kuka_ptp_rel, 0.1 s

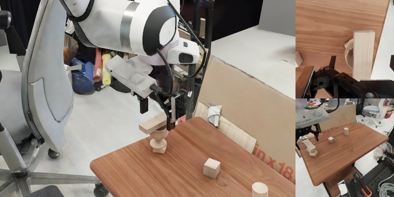R joints 14 32 13 -108 -12 139 23, 572 277 84, 0 0 -100, -18 98 0, 88. Camera 146 -373 637, 44 72 -53, 85 -52 0

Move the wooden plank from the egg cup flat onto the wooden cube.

; hold
